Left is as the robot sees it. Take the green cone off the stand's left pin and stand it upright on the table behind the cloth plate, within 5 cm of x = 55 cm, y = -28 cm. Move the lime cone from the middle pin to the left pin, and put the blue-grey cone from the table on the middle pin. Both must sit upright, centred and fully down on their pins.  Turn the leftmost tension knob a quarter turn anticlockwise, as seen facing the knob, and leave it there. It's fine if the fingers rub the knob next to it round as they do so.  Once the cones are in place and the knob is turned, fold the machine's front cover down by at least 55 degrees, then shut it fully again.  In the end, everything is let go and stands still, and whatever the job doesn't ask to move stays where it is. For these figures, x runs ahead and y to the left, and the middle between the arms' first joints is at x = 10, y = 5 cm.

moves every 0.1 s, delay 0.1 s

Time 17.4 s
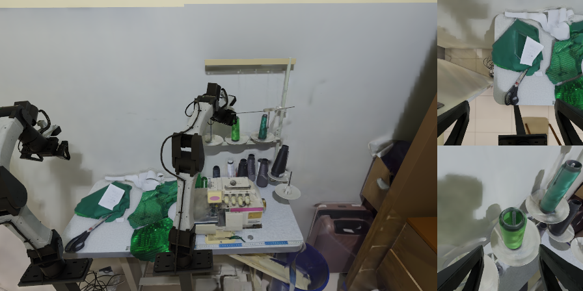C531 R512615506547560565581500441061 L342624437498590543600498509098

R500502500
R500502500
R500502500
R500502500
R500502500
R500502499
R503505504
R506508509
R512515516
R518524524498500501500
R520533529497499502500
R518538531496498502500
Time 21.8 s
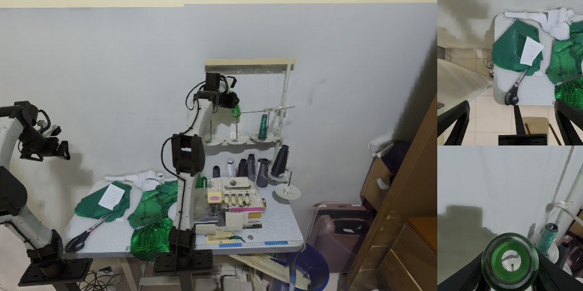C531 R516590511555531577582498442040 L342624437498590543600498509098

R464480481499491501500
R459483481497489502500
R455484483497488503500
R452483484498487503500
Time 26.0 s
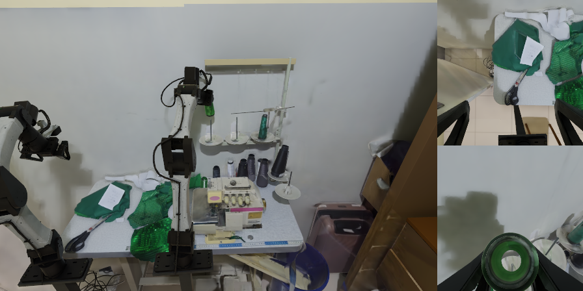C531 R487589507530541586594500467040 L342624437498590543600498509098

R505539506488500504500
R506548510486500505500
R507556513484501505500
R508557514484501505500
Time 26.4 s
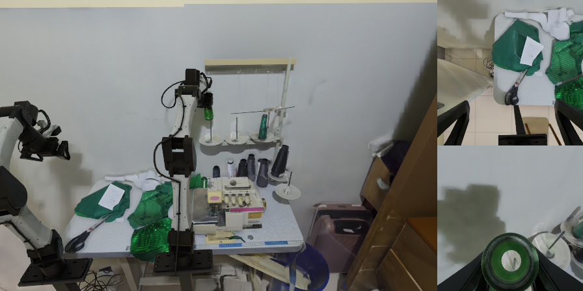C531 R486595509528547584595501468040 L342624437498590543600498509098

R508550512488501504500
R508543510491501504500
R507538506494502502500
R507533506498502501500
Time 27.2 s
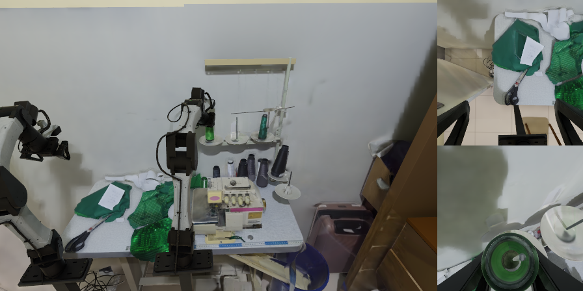C531 R487623513526564572595498468040 L342624437498590543600498509098

R504490495504501500500
R504492496503501500500
R504493496
R504493496
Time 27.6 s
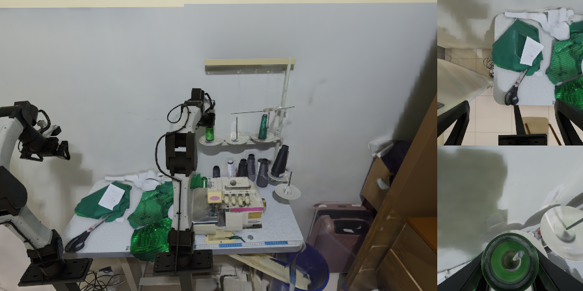C531 R487623513526563573595499468040 L342624437498590543600498509098

R504493496
R504493496
R504494496
R503495497
R503498499
hold
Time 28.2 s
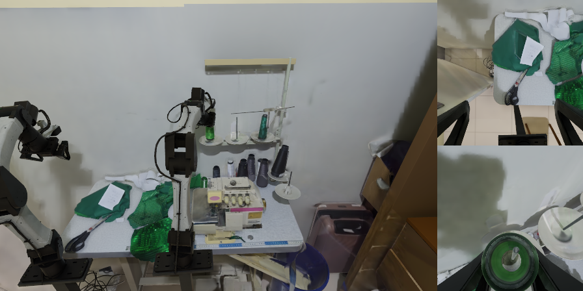C531 R488620512526561575595500467040 L342624437498590543600498509098

R501503501
R500503501
R500503501
R500503501
R500503501
R500503501
R500503501
R500503501
R500505502
R500507502501500500500
R500511502
R500512500499500500500
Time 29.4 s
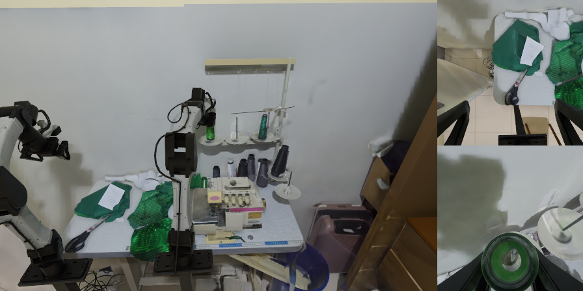C531 R488622512526562574594500467040 L342624437498590543600498509098

hold
R500498498
R500498498501500500514
R500498498501500500514
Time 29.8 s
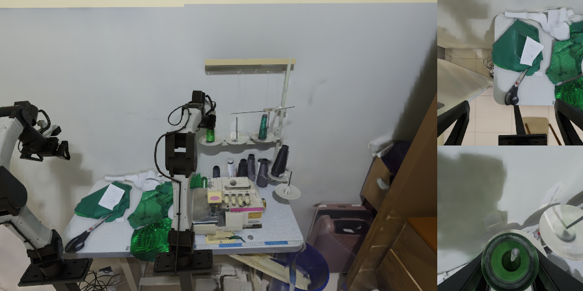C531 R488624512526562574594500467041 L342624437498590543600498509098

R500498498500500500510
R500497498
R500496498
R500497498
R498494492
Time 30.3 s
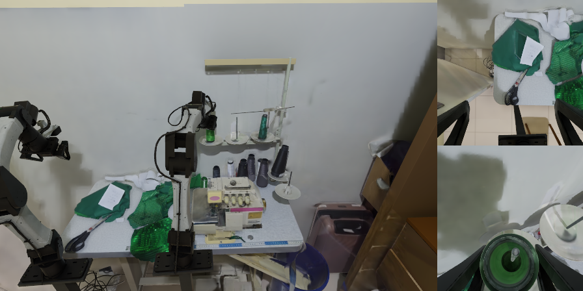C531 R488624512526562574594500467052 L342624437498590543600498509098

R497493487
R495490482
R493491480
R494494485499502499500
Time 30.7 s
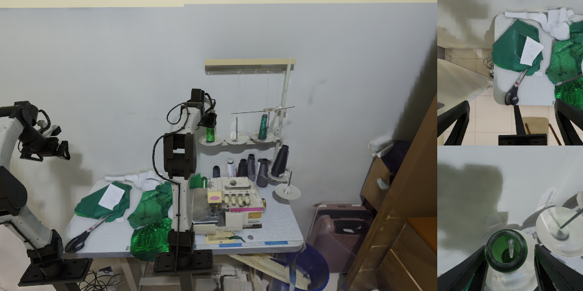C531 R488619509526559576594501467052 L342624437498590543600498509098

R496498489500503498500
R497507489502506496500
R495512489506509493500
R490521486509511492500
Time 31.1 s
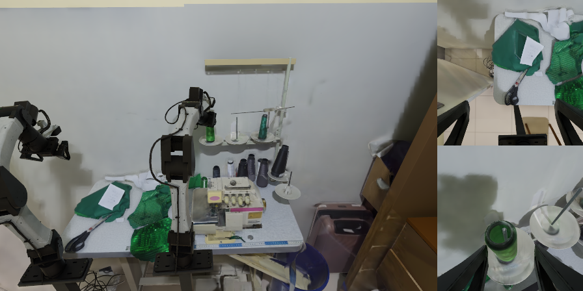C531 R488617504530557577593500464052 L342624437498590543600498509098

R489525486512512491500
R488536485513513490500
R489543486513514490500
R491551491512514492500
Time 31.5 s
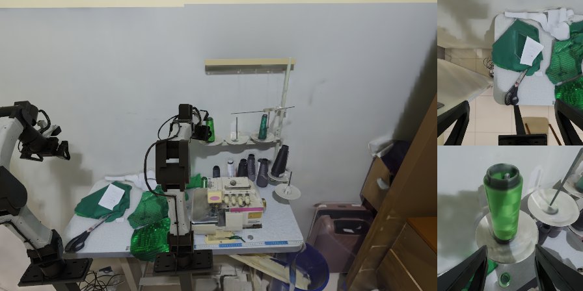C531 R482630496540551576590494457052 L342624437498590543600498509098

R493554497512514493500
R498560504511515495500
R501571510508515496500
R504581514503515499500
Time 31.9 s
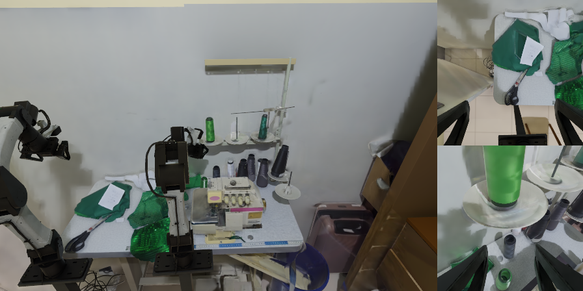C531 R479649493551543574584491447052 L342624437498590543600498509098

R505584513500515501500
R507573514498514504500
R509566513497514506500
R511549516497514509510
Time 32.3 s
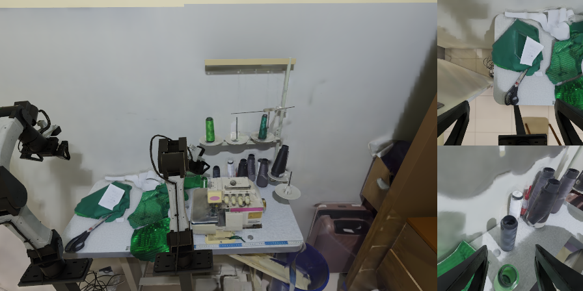C531 R481676496559547566577490437052 L342624437498590543600498509098

R512537516497514510510
R515527512496513509505
R514526507494511508500
R510526503493507506500
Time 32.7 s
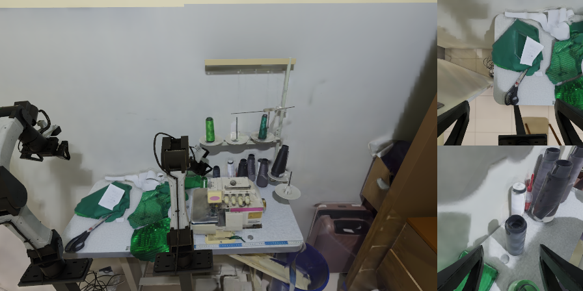C531 R484681504562551560570500428062 L342624437498590543600498509098

R507526501492505504500
R504525498492503502500
R503522497493502501500
R504520496494502500500
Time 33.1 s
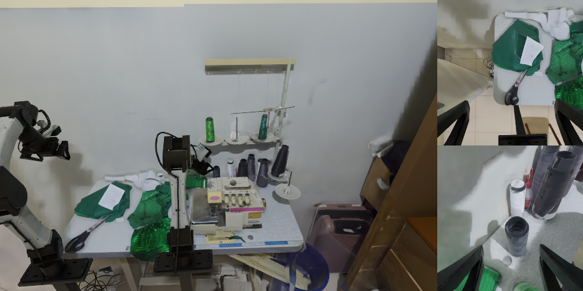C531 R485683506561555557567502426062 L342624437498590543600498509098

R504518497495502500500
R504518497495502499500
R504518497495502499500
R503516496495501499500
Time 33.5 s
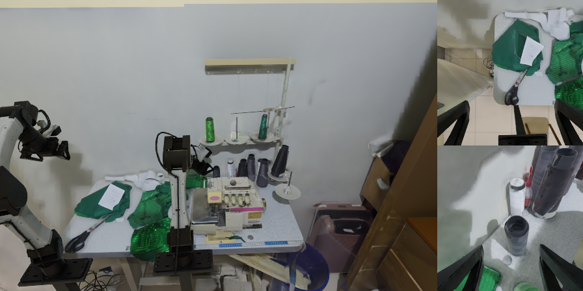C531 R486684506562555556566503425062 L342624437498590543600498509098

R501513495495500499500
R499506497
R499502499
hold
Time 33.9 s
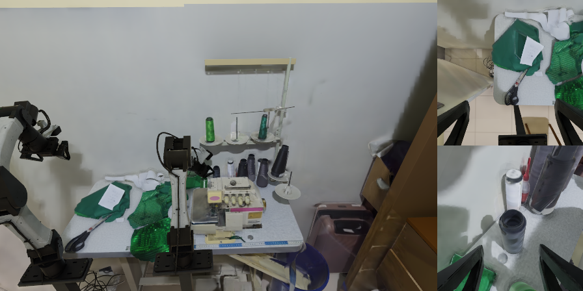C531 R487687505562557553566499424062 L342624437498590543600498509098

hold
hold
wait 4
R504502504
R507504509501499499500
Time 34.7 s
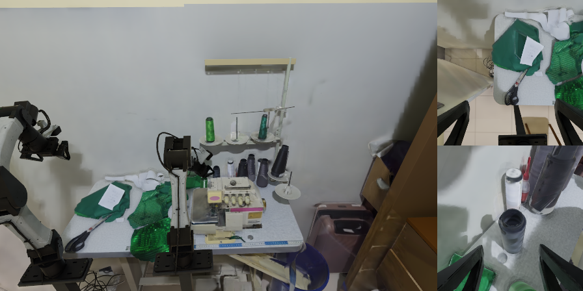C531 R487687505562558553566499424062 L342624437498590543600498509098

R514510514
R522513517
R524513519
R521512519502499501500
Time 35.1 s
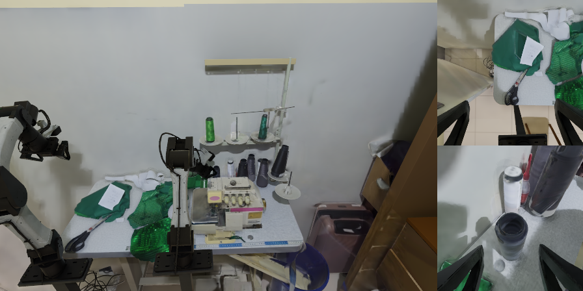C531 R491692508564557551565496424062 L342624437498590543600498509098

R513507516503498502500
R508505514503498502500
R503501510503498502500
R501500508503498502500
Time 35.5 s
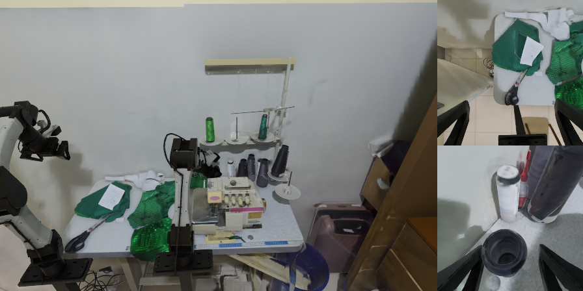C531 R497695511564557551564496423062 L342624437498590543600498509098

R500499506503498502494
R499499505502498502494
R499499505502498502488
R500499505502498502488
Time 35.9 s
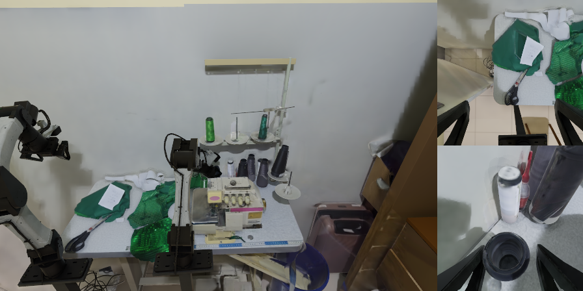C531 R497695512564557551564497423055 L342624437498590543600498509098

R500499504502498501488
R500499503502499501488
R499499502501499500488
R499500500500500500488
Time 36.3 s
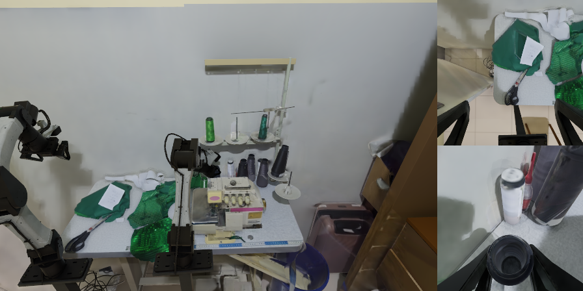C531 R497695513563557553565499424040 L342624437498590543600498509098

R500500500500500500494
R500500500500500500494
R501495498502500500494
R502490497504500500504
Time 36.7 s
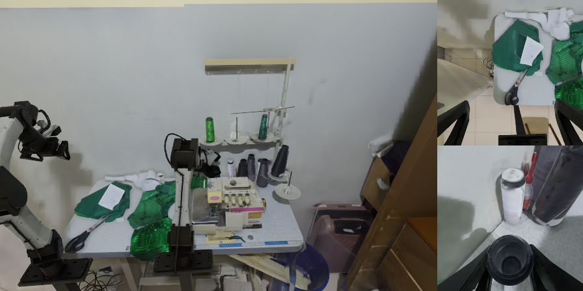C531 R497695513562557553565499424040 L342624437498590543600498509098

R505485494510502500500
R509481491514504501500
R514477486518505501500
R518473482521506502500
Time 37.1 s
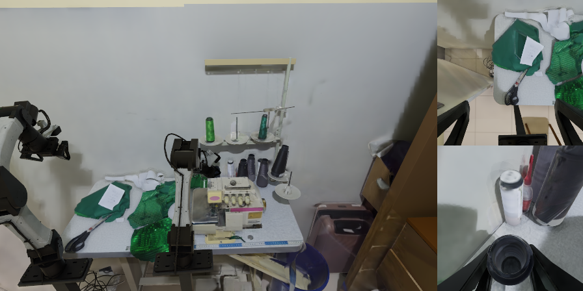C531 R497695511562554557565504425040 L342624437498590543600498509098

R520469478520506503500
R519465478518505504500
R517453483515500504500
R516440487513496504500
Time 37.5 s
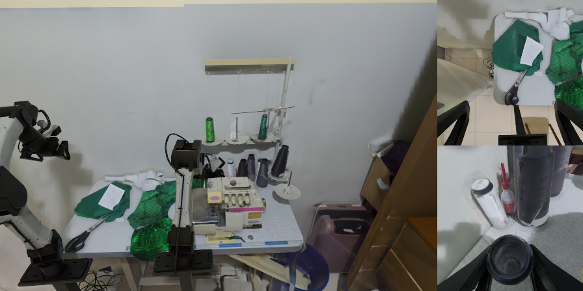C531 R503693502564549559561514422040 L342624437498590543600498509098

R515429490510489500500
R514426489505484495500
R509433484499482492500
R504443479493481491500
